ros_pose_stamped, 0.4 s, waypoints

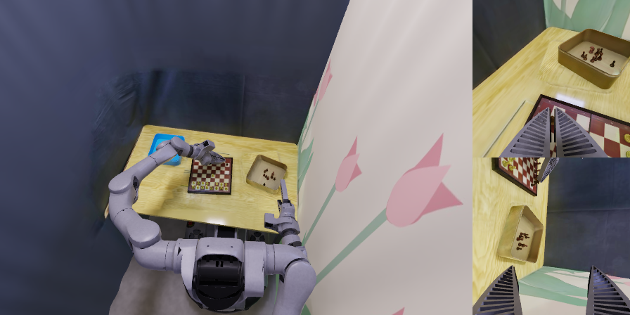R 369 -254 213, 94 2 -34, 34 2 94, 119. L 629 34 64, 25 -67 -70, -94 -34 -1, 6. Camera -187 -29 1333, 55 -1 -83, 2 -100 3
right_pose: {position: {x: 0.3689, y: -0.2542, z: 0.2134}, orientation: {x: 0.570, y: 0.587, z: 0.407, w: 0.406}}
right_gripper: {position: 0.1188}
left_pose: {position: {x: 0.6294, y: 0.0337, z: 0.0638}, orientation: {x: 0.755, y: -0.530, z: 0.317, w: 0.217}}
left_gripper: {position: 0.0058}

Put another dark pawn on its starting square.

left_pose: {position: {x: 0.6268, y: 0.0343, z: 0.0478}, orientation: {x: 0.755, y: -0.533, z: 0.314, w: 0.218}}
left_gripper: {position: 0.0021}
